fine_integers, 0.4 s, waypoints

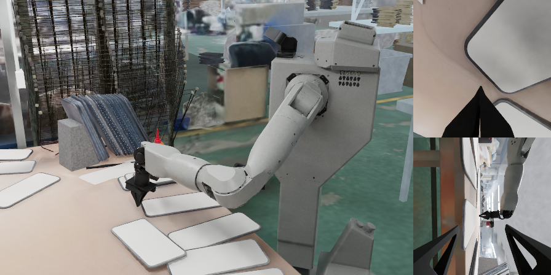R 266 130 51, 38 93 0, 0 0 100, 88. L 572 369 35, 17 2 -99, -98 13 -16, 0. Base. Head 25 57. Camera -168 1829 895, 29 -89 -34, -95 -31 0
26590,12984,5092,3915,20067,20144,8795,57195,36876,3501,-19869,22497,-1451,0,0,0,0,4377,9986

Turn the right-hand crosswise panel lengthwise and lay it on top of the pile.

26593,13017,5104,3919,20111,20167,8931,57513,36985,4656,-19824,22578,-1482,0,-3,-3,-7,4369,9986
